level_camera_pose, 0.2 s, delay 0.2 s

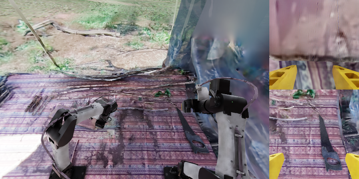R 319 530 321, 0 87 49, 100 0 0, 94. L -247 815 362, -34 94 7, 23 2 97, 52. Camera 838, 0 77 64, 100 0 0
R580633330500587549600500500094 L438704340466594507523502597052

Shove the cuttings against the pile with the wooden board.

R580632330500587549600500500094 L438705341466594506524502597052
